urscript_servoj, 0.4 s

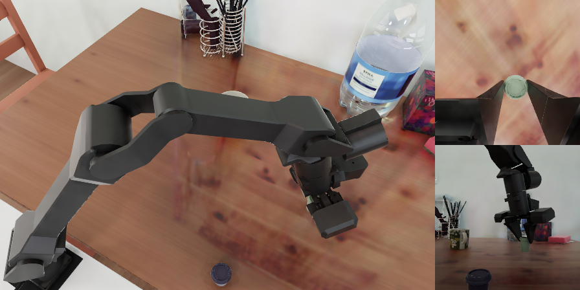R joints -48 129 106 -49 -1 -2, 339 -380 62, 21 -23 -95, -72 -69 0, 32. Camera -17 -358 616, 54 30 -79, 48 -88 0
servoj([-0.8453, 2.2511, 1.8532, -0.8552, -0.0111, -0.0404])
rq_move(159)

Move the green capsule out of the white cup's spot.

servoj([-0.8068, 2.1597, 1.6991, -0.7948, -0.0087, -0.0333])
rq_move(178)
